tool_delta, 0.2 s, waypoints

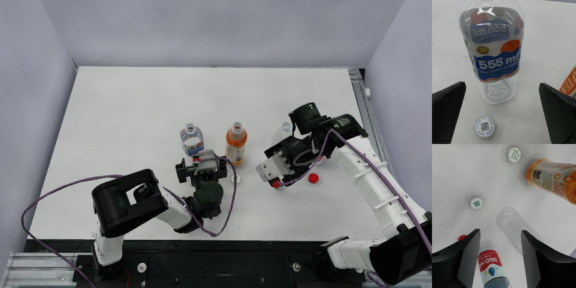R 177 761 394, -47 88 6, -52 -33 79, 50. L -52 856 460, -20 3 98, 98 0 20, 91. Camera 958, 0 86 51, 100 0 0

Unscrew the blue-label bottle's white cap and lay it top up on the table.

R506498492498501502501 L515494491501499501501
